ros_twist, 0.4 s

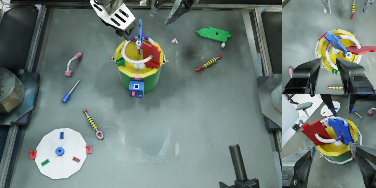R 175 -35 228, -71 57 -41, 70 62 -35, 63. L 125 68 213, 11 -32 -94, -73 -67 15, 31. Camera -374 3 836, 44 2 -90, 3 -100 -1

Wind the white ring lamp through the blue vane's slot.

right_twist: {linear: {x: 0.000, y: 0.000, z: 0.000}, angular: {x: 0.00, y: 0.00, z: 0.00}}
right_gripper: {position: 0.063}
left_twist: {linear: {x: -0.002, y: -0.002, z: 0.000}, angular: {x: 0.00, y: 0.00, z: 0.00}}
left_gripper: {position: 0.032}
